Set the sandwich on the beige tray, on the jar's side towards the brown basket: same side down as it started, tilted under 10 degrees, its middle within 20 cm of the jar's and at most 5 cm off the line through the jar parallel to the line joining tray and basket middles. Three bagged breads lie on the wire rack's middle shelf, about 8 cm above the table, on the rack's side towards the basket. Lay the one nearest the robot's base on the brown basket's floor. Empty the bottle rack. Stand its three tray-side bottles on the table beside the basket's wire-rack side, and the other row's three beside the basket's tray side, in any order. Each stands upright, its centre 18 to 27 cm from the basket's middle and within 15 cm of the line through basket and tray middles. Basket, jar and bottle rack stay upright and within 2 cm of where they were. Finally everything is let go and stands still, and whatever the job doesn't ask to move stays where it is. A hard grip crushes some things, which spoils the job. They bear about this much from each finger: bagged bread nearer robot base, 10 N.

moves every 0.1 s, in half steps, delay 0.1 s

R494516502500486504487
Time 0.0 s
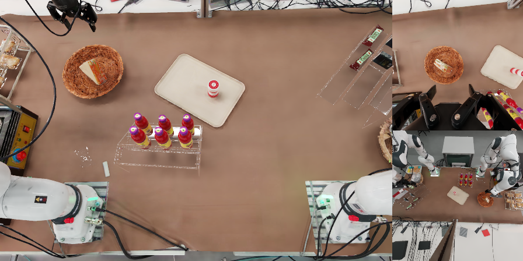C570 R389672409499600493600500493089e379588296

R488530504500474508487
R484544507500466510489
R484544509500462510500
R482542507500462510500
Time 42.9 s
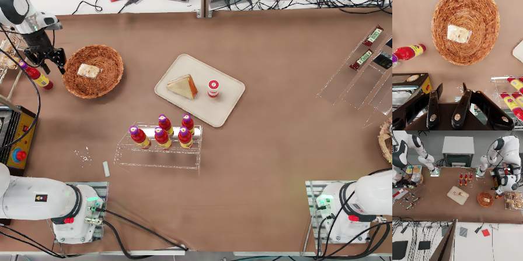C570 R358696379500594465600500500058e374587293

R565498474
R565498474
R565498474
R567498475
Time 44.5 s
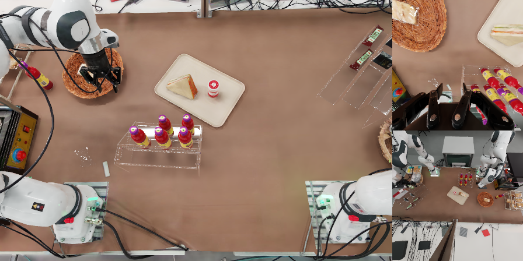C570 R414696358500594465600500500058e381582277

R567496475
R567496475
R565498476
R565498476
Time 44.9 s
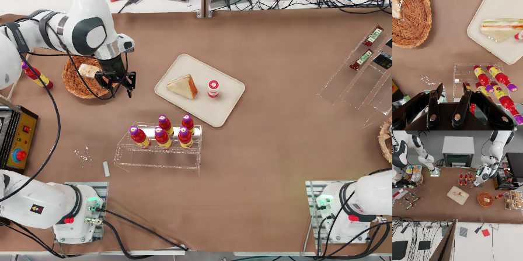C570 R428695352500594465600500500058e384582276

R567498477
R569498479
R569500479
R567502479
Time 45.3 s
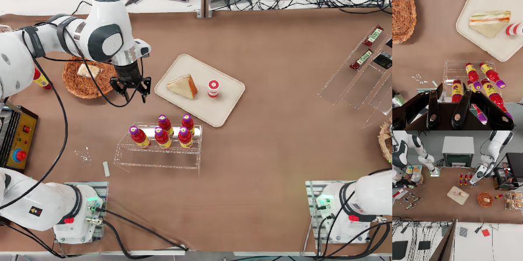C570 R442695347500594466600500500058e386582276

R567504477
R565504478
R555504482
R540504490
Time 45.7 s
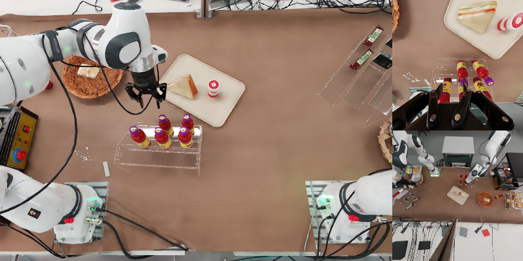C570 R453697343500594466600500500058e389583278

R528508491
R524512489
R520514489
R516510493
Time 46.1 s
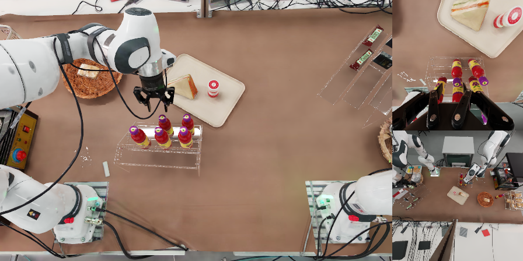C570 R460699340500594465600500500058e391584279

R512506494
R512506494
R514508495
R508510496
